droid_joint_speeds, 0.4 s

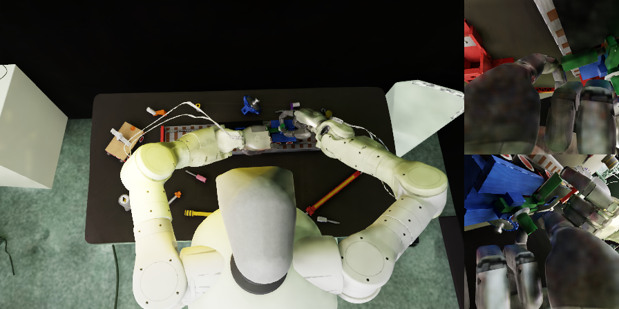R joints 77 -52 -16 82 -67 -16 10, 500 -146 111, 4 75 -66, -100 4 -1, 17, tips -29 -84 196, -26 -104 196, -15 -76 100, 4 -80 92, 22 -87 79. L joints 93 -13 -42 72 -111 -32 10, 430 -92 72, 8 -34 -94, 26 -90 35, 0, tips -26 100 185, -28 104 185, -12 79 97, 5 80 91, 24 86 80. Camera 3 52 1301, 32 -1 -95, -7 -100 -1

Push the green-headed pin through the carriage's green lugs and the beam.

[0.00, 0.00, 0.00, 0.00, 0.00, 0.00, 0.00, 0.80, 0.000, 0.000, 0.000, 0.000, 0.000, 0.000, 0.000, 0.000, 0.000, 0.000, 0.000, 0.000, 0.000, 0.000, 0.000, -0.01, 0.02, 0.01, -0.05, 0.02, -0.01, 0.03, 1.00, 0.000, 0.000, 0.000, 0.000, 0.000, 0.000, 0.000, 0.000, 0.000, 0.000, 0.000, 0.000, 0.000, 0.000, 0.000]
